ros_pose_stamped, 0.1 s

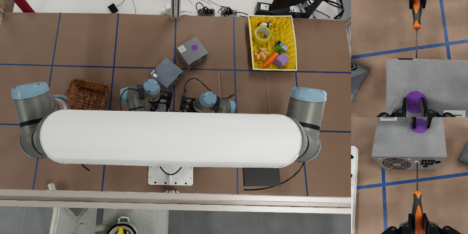R 281 -95 68, 3 27 -96, 99 -14 -1, 24. L 320 99 99, 1 0 -100, -99 17 -1, 27. Camera -147 -9 1627, 25 -1 -97, 1 -100 1
right_pose: {position: {x: 0.2809, y: -0.0950, z: 0.0680}, orientation: {x: -0.747, y: -0.650, z: -0.100, w: 0.094}}
right_gripper: {position: 0.0236}
left_pose: {position: {x: 0.3198, y: 0.0993, z: 0.0986}, orientation: {x: -0.646, y: 0.764, z: -0.003, w: 0.002}}
left_gripper: {position: 0.0271}

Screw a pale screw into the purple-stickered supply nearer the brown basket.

right_pose: {position: {x: 0.2838, y: -0.0932, z: 0.0722}, orientation: {x: -0.750, y: -0.622, z: 0.003, w: 0.226}}
right_gripper: {position: 0.0003}
left_pose: {position: {x: 0.3192, y: 0.1013, z: 0.0966}, orientation: {x: -0.646, y: 0.763, z: 0.002, w: 0.003}}
left_gripper: {position: 0.0273}
